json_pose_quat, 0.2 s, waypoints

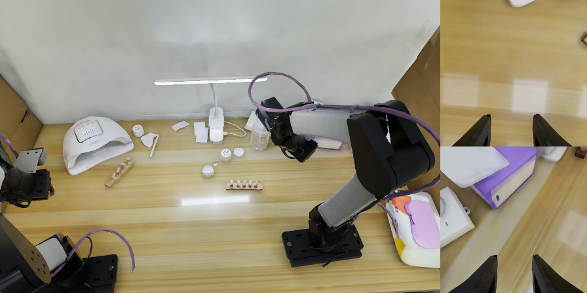R 259 -335 99, 30 -59 -75, -89 -45 0, 27. L 187 386 124, 30 0 -95, 1 -100 0, 32. Camera -222 -15 781, 60 -8 -79, -13 -99 0
{"right": {"position": [0.259, -0.335, 0.099], "rotation": [0.186, 0.798, -0.488, 0.301], "gripper": 0.027}, "left": {"position": [0.187, 0.386, 0.124], "rotation": [0.000, -0.988, -0.007, -0.151], "gripper": 0.032}}

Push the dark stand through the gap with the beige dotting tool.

{"right": {"position": [0.261, -0.306, 0.105], "rotation": [0.186, 0.804, -0.475, 0.306], "gripper": 0.026}, "left": {"position": [0.193, 0.386, 0.132], "rotation": [-0.001, -0.986, -0.003, -0.164]}}
